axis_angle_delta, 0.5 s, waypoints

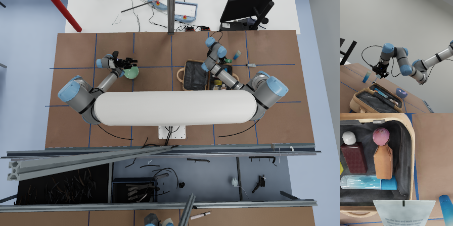R 571 -507 161, -10 -64 -77, 99 -15 0, 42. L 499 298 296, -1 -100 0, -87 1 50, 57. Camera -175 29 1620, 18 0 -98, -3 -100 0

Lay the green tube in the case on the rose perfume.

right position: -3.6 -0.3 -7.9; rotation: 0.01 -0.01 1.00 1.0; gripper: 0.2
left position: 0.0 0.0 0.0; rotation: 0.96 0.28 0.06 0.1
